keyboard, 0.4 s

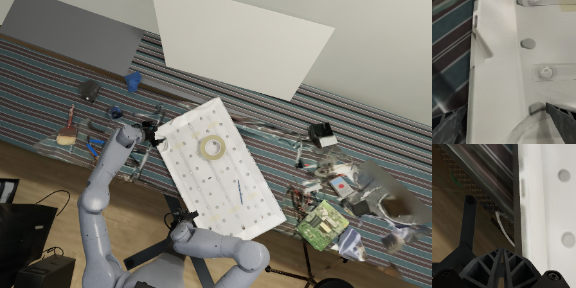R -160 1388 -158, -6 93 37, 89 -12 44, 0. L -300 1399 250, 48 84 25, 46 -1 -89, 77. Camera 1415, 0 99 13, 100 0 0

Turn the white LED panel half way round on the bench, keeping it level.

R> d4 f1 w2 L> a4 r3 s3 j1 x41
